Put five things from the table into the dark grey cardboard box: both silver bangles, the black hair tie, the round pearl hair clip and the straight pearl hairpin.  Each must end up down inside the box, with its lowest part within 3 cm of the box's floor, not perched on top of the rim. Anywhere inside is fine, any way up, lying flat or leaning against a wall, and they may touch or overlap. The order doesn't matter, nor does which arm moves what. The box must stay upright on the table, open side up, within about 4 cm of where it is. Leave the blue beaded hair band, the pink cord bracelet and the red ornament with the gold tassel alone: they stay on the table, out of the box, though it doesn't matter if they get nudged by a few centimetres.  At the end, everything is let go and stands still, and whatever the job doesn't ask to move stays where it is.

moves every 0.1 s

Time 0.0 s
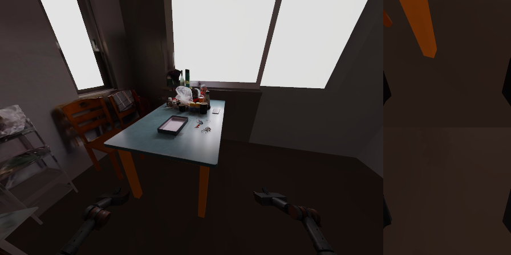C528 R617699381501566575600499500072e619655249 L384698382498565576600501502072e382654249 E500528

R500488500500500500472
R499473502501500500472 L501502499
R500457503501500499491 L502502499
R500447503
R499441505
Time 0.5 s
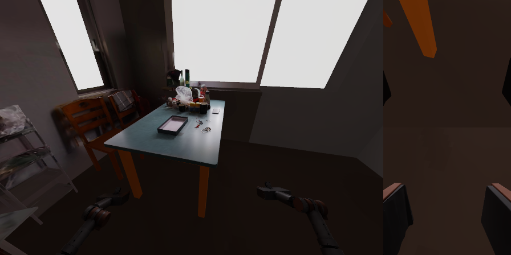C528 R617681380501567574600499499044e619654252 L384697382498565576600501502072e382654249 E500528

R499441504
R500439505
R500439504
R500438505
R500439504
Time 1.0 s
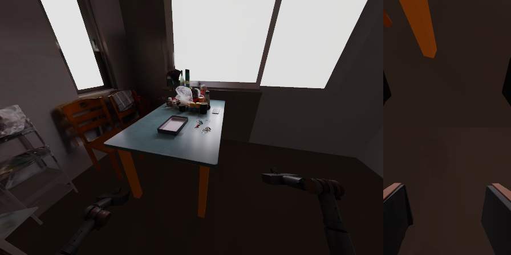C528 R617652381501567574600499499044e625650266 L384698382498565576600501502072e382653249 E500528

R500446504
R500450505500499501500e620427531 Le502485499
R500470503501499499500e617431515 L499498499e502484499
R508489499501499495500e564455503
R502497498
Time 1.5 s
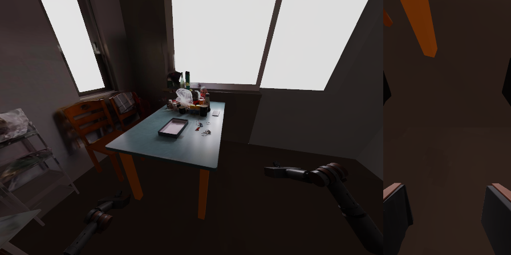C528 R615644382502565576600499498044e651638274 L382706384499566576600501501072e379655251 E500528

R500498500
R500497501e493503501
R500497501e486509500
R498497501
R499497501e495501502
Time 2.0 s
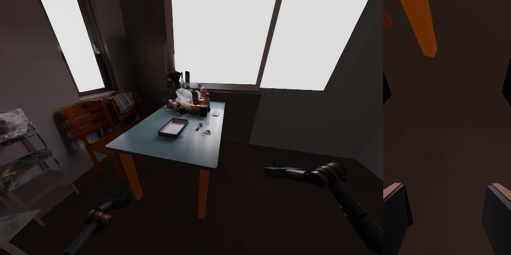C528 R615645382502566575600499498044e653637274 L382706384499566576600501501072e379655251 E500528

R500497501e489506500
R499497501
R500497502
R499498501
R499497501
R500497501
R500497502
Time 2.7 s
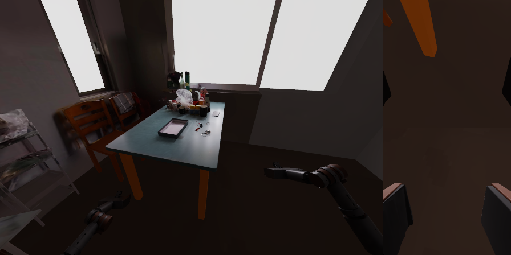C528 R616643383501565576600499499044e653637275 L382705383498566575600501502072e381653250 E500528

R499497502e498502505
R499497501
R499497501
R500497501
R500497502
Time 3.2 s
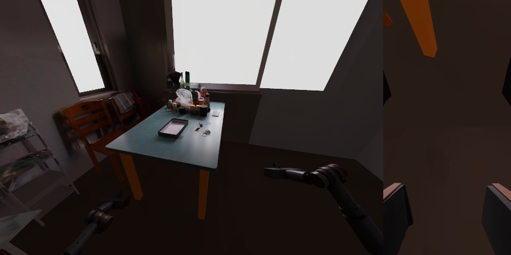C528 R616644383501566576600499499044e653636275 L382705383498566575600501502072e381653250 E500528

R500498502e497503504
R499498501e496503504
R499497501
R500497502
R500497501
R499497501
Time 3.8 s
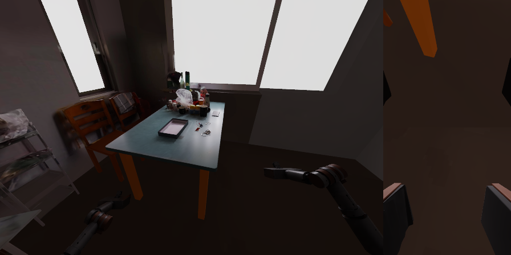C528 R615644383501566575600499499044e653636276 L382705383498566575600501502072e381653250 E500528

R497496503500499499500e502496506
R492494506499497499500e505491513
R487491510498494499500e510484521
R484487513497492499500e515475528
R485484515496491498500e519466534
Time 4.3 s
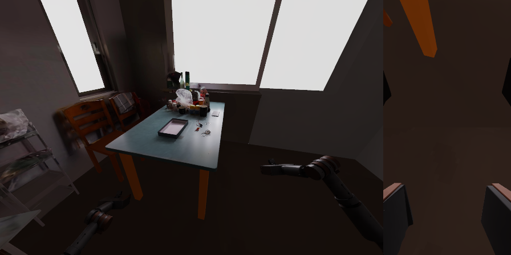C528 R609641387495570572600499509044e658628284 L382705383498566575600501502072e381653250 E500528

R491483515494491496500e522457536
R501481513493493495500e525448535
R514478511492496494500e528440531
R529476508491499493500e530433524
R545473504490503492500e530429514
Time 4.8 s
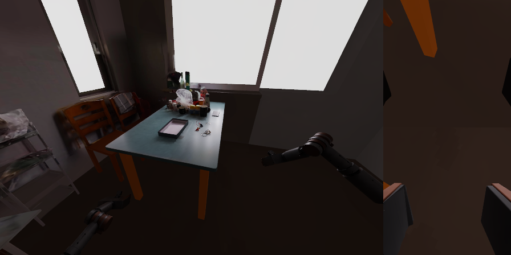C528 R615633391496582558598492518044e671600298 L382705383498566575600501502072e381653250 E500528

R557470498490507493500e529429503
R570466492491512495500e530429491
R578464485491516497500e529433480
R580464478492518500500e526440471
R578465472493520502500e523449464
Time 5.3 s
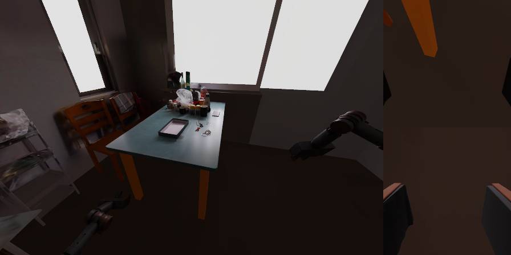C528 R652619382512591539599490494044e686567291 L382705383498566575600501502072e381653250 E500528

R573470467494520504500e519459460
R564473465496519506500e516469459
R554479465497518506500e513478461
R541485470498515506500e509485467
R529490477499510505500e506491475
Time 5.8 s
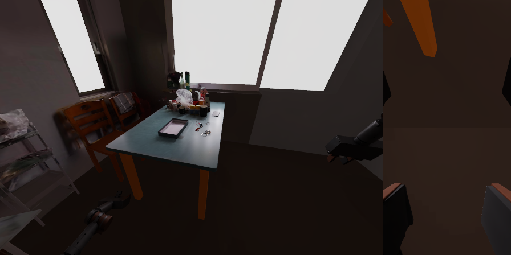C528 R680609365512595528593498464044e693554273 L382705383498566575600501502072e381653250 E500528

R518494486500506503500e503495484
R507496495e501498494
R502498500
hold
hold
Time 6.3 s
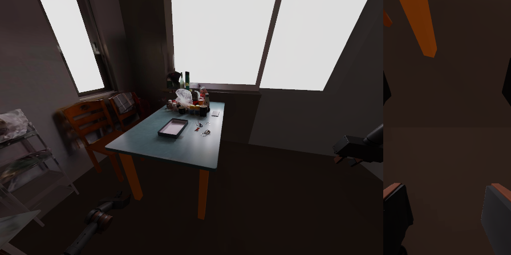C528 R683608362511596527592500461044e693553270 L382705383498566575600501502072e381653250 E500528

hold
R501498500
hold
B505499504
B510499509
B514499512
B518498515
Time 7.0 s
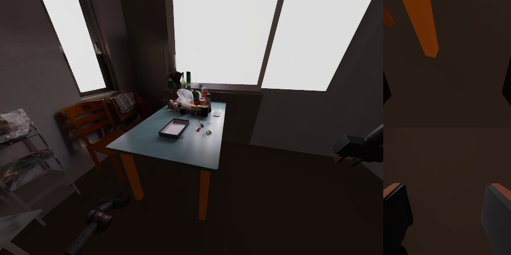C528 R683611365511595528592500462044e694556272 L382708383497566575600501503072e382657250 E500528

B519498516
B519497517
B519497517
B519497517
B519497517
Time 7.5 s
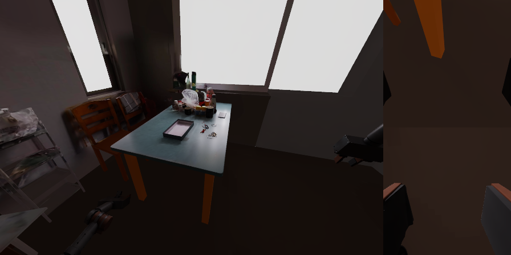C528 R683608366511595528592500461044e694553274 L382705385498566575600501503072e382654252 E500528

B519497517
B519497517
B519497517
B519497518
B519497518
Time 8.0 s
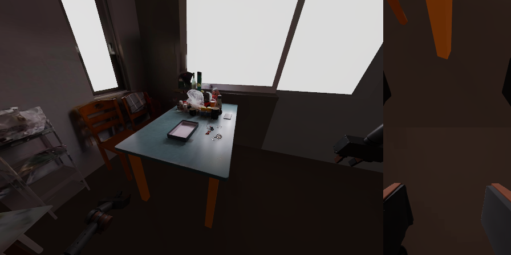C528 R688609364511595528592500461044e699554271 L388706383498566575600501502072e387654250 E500528

B519497517
B519497517
B519497517
B519497517
B519497518
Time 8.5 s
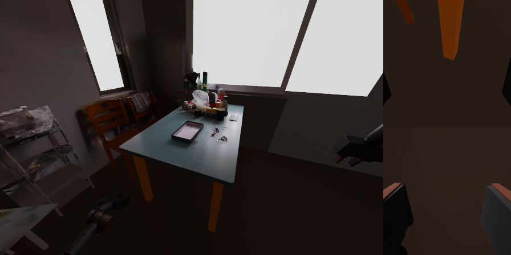C528 R683609364511595528592500461044e693554271 L382706384498566575600501502072e381654251 E500528

B519497518
B519497518
B519497517
B519498517
B519498517
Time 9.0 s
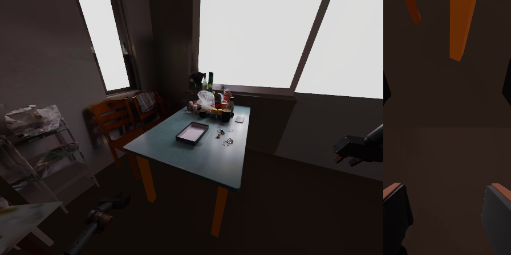C528 R683609365511595528592500461044e694554272 L382707384498566575600501502072e382655251 E500528

B519498517
B519498517
B519499517
B519499517
B519500517
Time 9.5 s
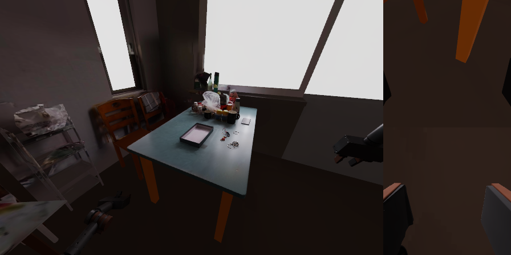C528 R684608362511595528592500461044e694554269 L383706382498566575600501502072e382654249 E500528

B520500517
B520500517
B520499517
B520499518
B519499518
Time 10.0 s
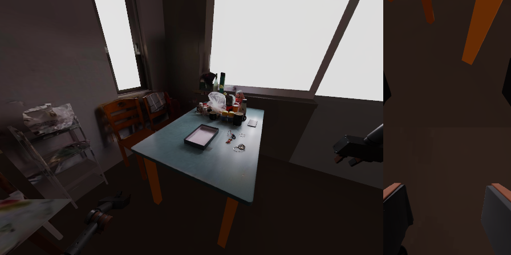C528 R685609364511595528592500462044e696554271 L384706382498566575600501503072e384654249 E500528

B519500518
B519500517
B519500517
B520499517
B520499517
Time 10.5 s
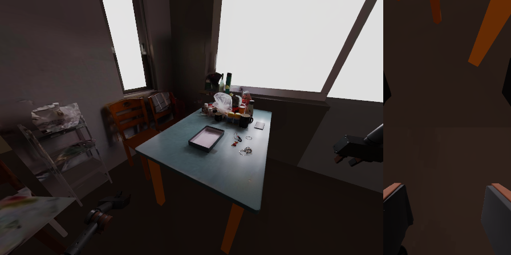C528 R686608363511595528592500461044e697554271 L385706382498566575600501503072e385654249 E500528

B520499517
B520500518
B519500518
B519500517
B519499517
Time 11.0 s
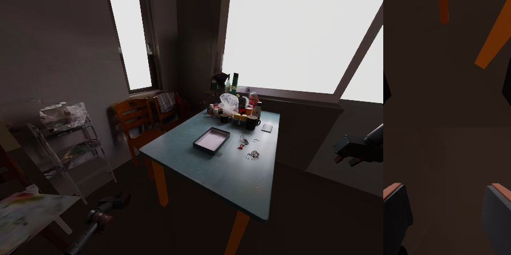C529 R686612362511595528592500461044e696557269 L385709382498566575600501502072e384658249 E500528

B520499517
B520499517
B520499517
B520500518
B520500518
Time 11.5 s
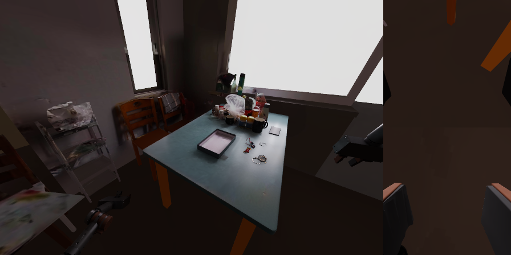C528 R686611365511595528593500462044e698556272 L385708381497566575600501503072e386657248 E500528

B520500517
B519499517
B519499517
B519499517
B520499517
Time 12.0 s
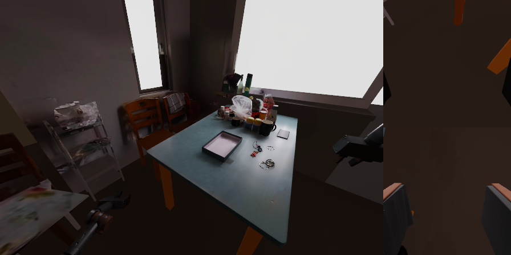C528 R684609363511595528592500461044e695555271 L383707383498566575600501502072e383655249 E500528

B520500517
B520500518
B520500518
B520499517
B519499517
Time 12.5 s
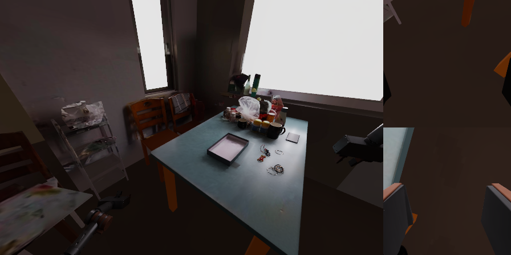C528 R686611362511595528592500462044e697556269 L385708380497566575600501503072e386657247 E500528

B519499517
B519499517
B520499517
B520499517
B520499517
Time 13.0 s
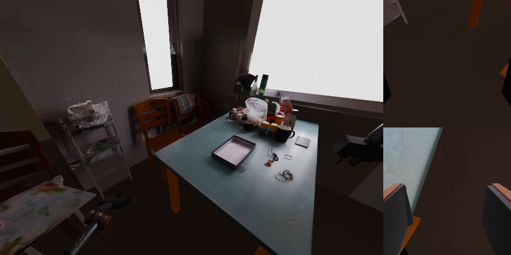C528 R682608367511595528592500461044e693553274 L381705386498566575600501502072e381654253 E500528

B520499517
B520499517
B520499517
B520500518
B520500518
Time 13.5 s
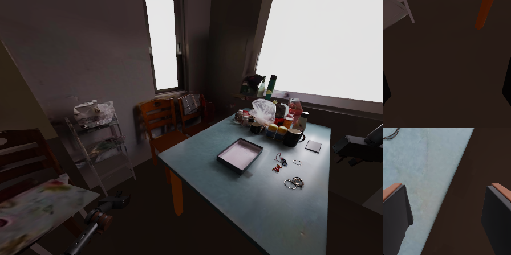C528 R685609362511595528592500461044e696554269 L384706382498566575600501502072e384655249 E500528

B519500518
B519499517
B519499517
B520499517
B520499517
